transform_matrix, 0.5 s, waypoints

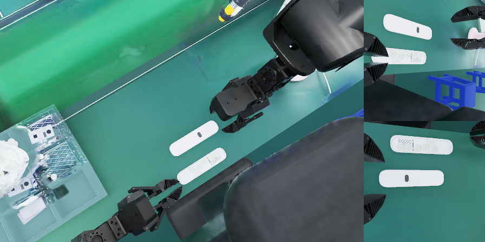R 231 -88 84, 1 42 -91, 100 -1 1, 47. L 150 104 74, -1 -77 -64, -100 1 0, 9. Camera 166 73 739, 17 -11 -98, -54 -84 0
right matrix: 0.011 1.000 0.011 0.231 0.910 -0.014 0.415 -0.088 0.415 0.005 -0.910 0.084; gripper: 0.047
left matrix: -0.005 -1.000 -0.007 0.150 -0.635 0.008 -0.772 0.104 0.772 0.000 -0.635 0.074; gripper: 0.009

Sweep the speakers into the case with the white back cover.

done
